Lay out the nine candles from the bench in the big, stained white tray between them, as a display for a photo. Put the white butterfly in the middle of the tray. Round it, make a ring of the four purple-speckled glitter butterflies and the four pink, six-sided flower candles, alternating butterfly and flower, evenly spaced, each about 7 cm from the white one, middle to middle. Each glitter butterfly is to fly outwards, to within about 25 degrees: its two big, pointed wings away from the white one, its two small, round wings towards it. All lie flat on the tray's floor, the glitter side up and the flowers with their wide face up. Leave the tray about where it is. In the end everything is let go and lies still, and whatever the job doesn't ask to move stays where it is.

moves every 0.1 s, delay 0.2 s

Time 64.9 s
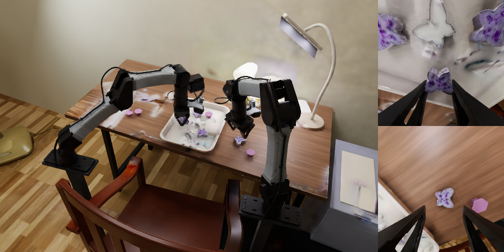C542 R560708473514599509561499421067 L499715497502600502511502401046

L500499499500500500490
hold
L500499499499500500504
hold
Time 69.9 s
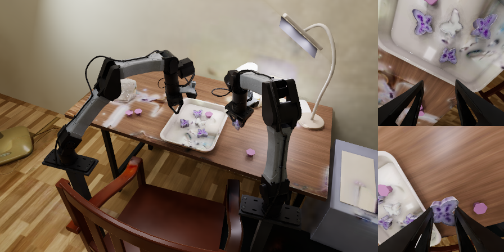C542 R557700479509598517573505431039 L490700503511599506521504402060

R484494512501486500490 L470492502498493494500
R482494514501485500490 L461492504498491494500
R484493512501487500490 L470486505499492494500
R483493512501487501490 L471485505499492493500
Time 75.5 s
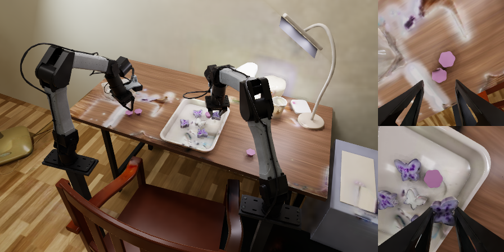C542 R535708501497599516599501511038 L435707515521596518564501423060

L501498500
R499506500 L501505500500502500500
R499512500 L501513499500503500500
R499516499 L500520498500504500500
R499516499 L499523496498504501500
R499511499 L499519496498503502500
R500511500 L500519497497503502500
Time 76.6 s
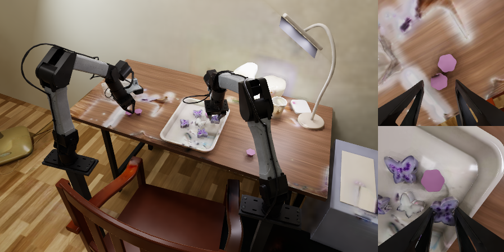C542 R534713502496598517599502511038 L436712516524595521562502421060

R500514499 L499519498497501503500
R500515499 L498521498497501503500
R501511499 L497518497496500503500
R501508499 L496514498496500503500
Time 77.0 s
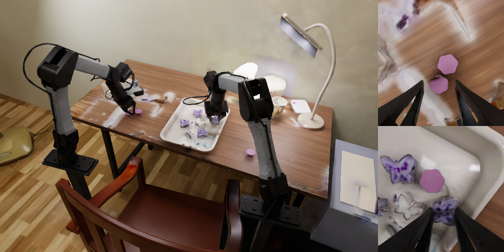C542 R534715502496598518599502511038 L436715516524595521562502421060

R501507499 L497511498497500503500
R501507499 L497511498497500503500
R501507499 L498511498497500503500
R501507499 L497511498497500503500
R501507499 L497511498497500503500
R501507499 L497511498497500503500
R501507500 L497511498497500503500
R501504500 L497511498497500503500
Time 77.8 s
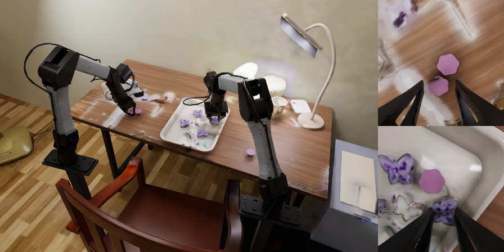C542 R534716502496598517599502511038 L436716516524595521562502421060

L497509498497500503500
L498505499
L498502500
hold
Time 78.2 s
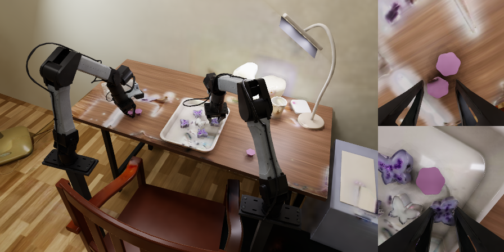C542 R534717501497599516599501511038 L436718515522596518562500421060

hold
R500499501500501500516 L499500501500500501464
R500499501500501500516 L499500501500500501464
R500499502501501500512 L499500501500500501483
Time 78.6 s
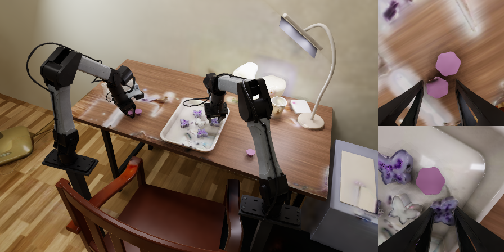C542 R534717501497599516599501511040 L436718515522596518561500421050

R500498503 L499500501500500501493
R500498503 L500500501500500501493
R500498502 L500500501500500501493
R497478508505501501500 L503483508504500499490
R495458514508501503500 L506466514507500497490
R495441514509501503500 L509450513507499497490
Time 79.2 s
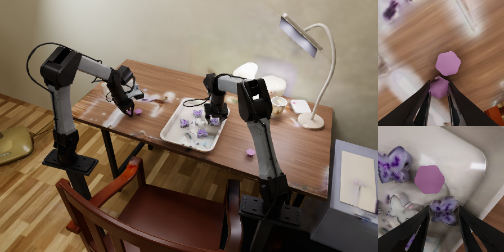C542 R534718501497599515599501511053 L436718515522596517561500421032

R495430513509501503500 L512438513508499496490
R505431503508502503500 L523437511509498496490
R512433497509503503500 L534443508509497496490
R520451485508503502509 L539463503506496497490
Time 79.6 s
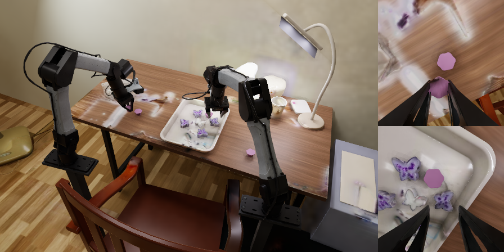C542 R534707501497599515599501511053 L437709516521596517562500421032

R523465477507503502509 L537480501503495498490
R528482470503503501505 L533493499500494500490
R530492467 L531501499499494501490
R530496467501502500500 L532501499499494501490
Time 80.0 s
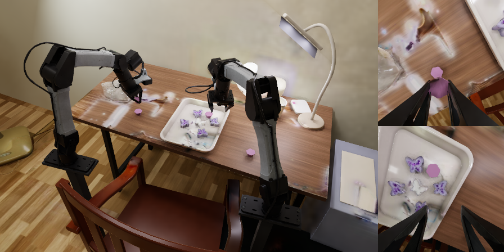C542 R538696495496598518599502510061 L448699516523595521562503421032

R528494467501502500500 L533499500500495501490
R527491467 L534498500501495501490
R527491467503502501500 L535498500501495500490
R526492467502501501500 L534498500501494500490
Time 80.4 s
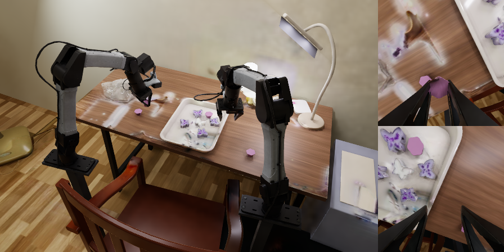C542 R547699483498599514600501508061 L459702514521596518563501423032

R526491468503502502500 L535496501501494500490
R527491468503501502500 L537494501502494500490
R525490470504501502500 L536493502503495499490
R525491471504501501500 L537493502503495499490
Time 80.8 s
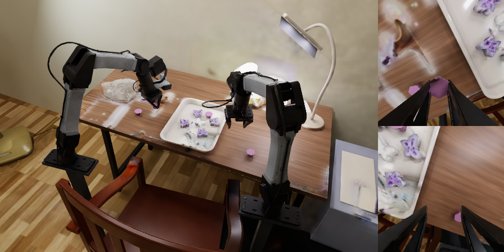C542 R556699471499599513600501506061 L469703513519597518565501424032

R525493469504501501500 L537494502502495499490
R524495471503501501500 L535494502502495499490
R520498476504501501500 L538495501502495499490
R517502479504501501500 L542494500502495499490
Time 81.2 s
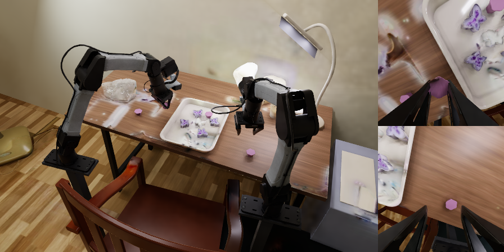C542 R564698460498599513600501503061 L481703512518597519567502426032

R512504485503501501500 L536494501503495498490
R508504492 L535496500503495498490
R504504498 L532495501502495499490
R503504499 L533496502503495498490
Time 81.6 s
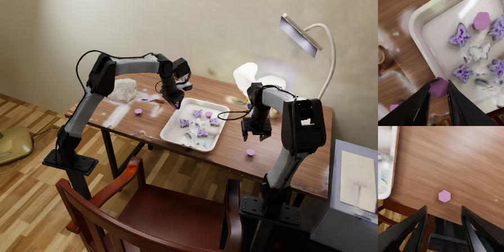C542 R569699454498599514600502502061 L492703512517597519568502427032

R502502499 L524497501503496498490
R503502499 L519500500502496499490
R503502499 L517500501502496499490
R503502499 L517502502502497499490
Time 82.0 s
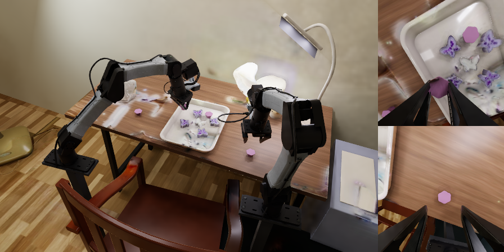C542 R569701453498599515600502502061 L501703512517596520570502429032

R503501499 L513503500502498499490
R503502499 L509504500502498499490
R503504500 L506503501502498499490
R503505500 L505505501503498499490
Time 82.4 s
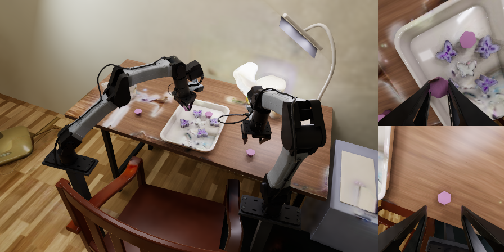C542 R569703453498599515600502503061 L505705512517597520572502430032

R503506499 L504507502502499499490
R503507499501501499500 L499510501
R503505498 L500502501
R503503499 L500497501
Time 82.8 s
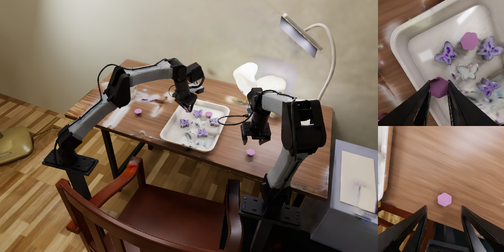C542 R569704454497599516600502503061 L506708512517596520572502431032

R503502499 L501492501
R503502499 L502492502
R503502499 L502492502
R503501499 L502491502
R503501499 L502491502
R503501499 L502491502
R502501499 L502491502
R502501499 L502491502
R502500500 L502491502
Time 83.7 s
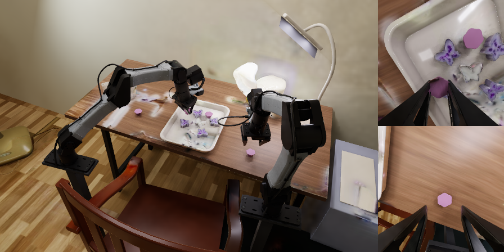C542 R569705453497599516600502503061 L505710512516597520572502431032

R502500500 L502492501
R502500500 L502492501
R502500500 L501492501
R502500500 L500493500
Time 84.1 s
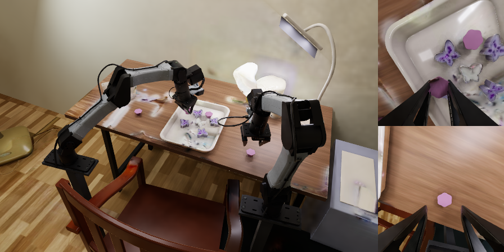C542 R569705453497599515600502503061 L505710512516596521572502431032

R502500500 L500492500
R502500500 L500493500
R502499500 L500492500
R502498500 L500492500
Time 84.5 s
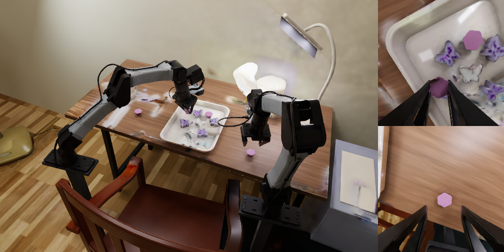C542 R569706453497599515600502503061 L505710513517596521572502431032

R502498500 L500492500
R502498500 L500492500
R502506500501502499500 L502499497
R503513500502503499500 L504505495
R503518498501504499500 L504509492
R504519497499504499500 L504510491
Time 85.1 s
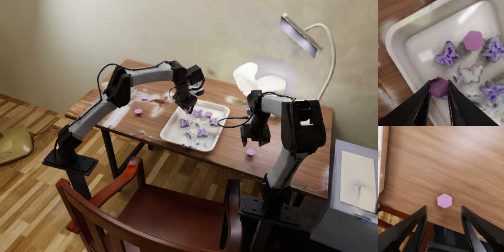C542 R569707453497599517600502502061 L506711513517596521572503431032

R504513497499503499500 L503503493
R503513498 L502500496
R503512499 L501499499
R503512500 L501500499
